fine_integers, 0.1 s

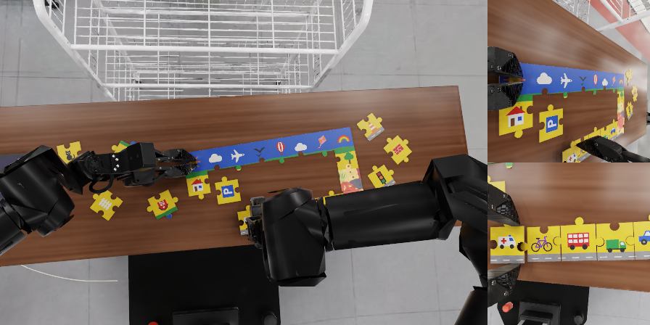R 267 -139 69, 3 2 -100, -100 -8 -3, 52. L 411 4 58, 8 -77 -63, -99 -10 -1, 6. Camera 301 -30 929, 12 -10 -99, -7 -99 9
26698,-13871,6852,-22880,21104,-130,5197,41135,432,5850,17844,-16189,8626,573

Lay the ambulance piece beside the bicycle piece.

26692,-13578,6099,-23135,20992,-227,4130,40898,786,5266,17998,-16217,8418,500
